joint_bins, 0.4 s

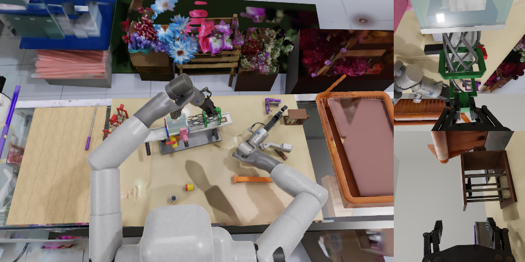R joints 61 46 -91 -82 -123 -65 75, 583 -441 67, 70 -71 -2, -2 1 -100, 70. L joints -105 2 97 -47 122 -50 57, 540 -125 184, 10 -50 -86, 98 20 0, 14. Camera 41 -40 1125, 40 -1 -92, -3 -100 -1

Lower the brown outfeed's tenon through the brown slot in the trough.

128 128 128 128 128 128 128 247 130 131 128 123 127 128 124 0
